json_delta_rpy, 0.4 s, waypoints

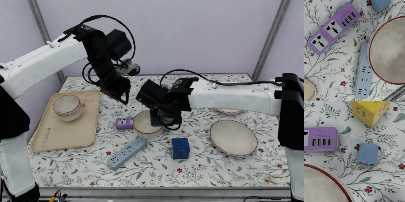R 277 -10 136, 54 9 -84, 10 -99 -4, 7. L 289 134 227, 13 -21 -97, -61 -79 9, 39. Camera -199 12 654, 75 3 -66, 1 -100 -2

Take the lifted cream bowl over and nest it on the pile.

{"right": {"position": {"x": 3.4, "y": 11.5, "z": 20.6}, "rotation": {"roll": 2.8, "pitch": -3.2, "yaw": -1.4}, "grip": 0.00}, "left": {"position": {"x": -7.4, "y": -4.5, "z": -2.5}, "rotation": {"roll": 1.0, "pitch": 1.0, "yaw": 0.3}, "grip": 0.43}}
